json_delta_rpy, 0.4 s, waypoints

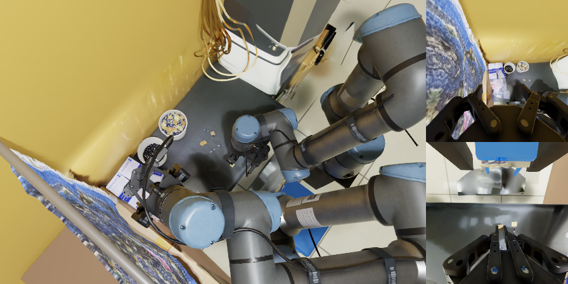R 314 -12 34, 0 0 -100, -4 100 0, 13. L 377 288 470, 50 1 -87, 0 -100 -1, 88. Camera 194 294 1255, 18 -22 -96, -79 -62 0

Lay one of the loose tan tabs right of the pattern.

{"right": {"position": {"x": 1.6, "y": 0.4, "z": -15.5}, "rotation": {"roll": 0.0, "pitch": 0.0, "yaw": -0.1}}}
